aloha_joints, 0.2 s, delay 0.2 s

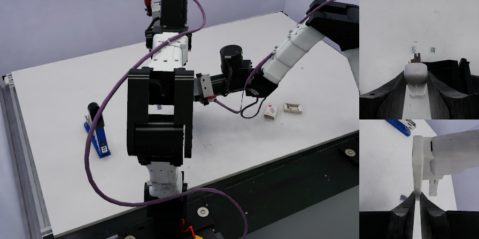R joints 49 121 59 51 -22 -57, 336 142 94, 30 94 -17, 62 -5 78, 8. L joints -27 70 59 -24 -12 -12, 332 167 209, 80 -18 -57, -18 -98 5, 28. Camera -425 479 755, 67 -31 -67, -42 -91 0
[-0.470, 1.230, 1.023, -0.417, -0.213, -0.217, 0.31, 0.855, 2.108, 1.037, 0.891, -0.390, -0.988, 0.09]

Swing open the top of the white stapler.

[-0.475, 1.002, 0.753, -0.204, -0.189, -0.186, 0.00, 0.900, 2.118, 0.996, 0.990, -0.279, -1.464, 0.00]
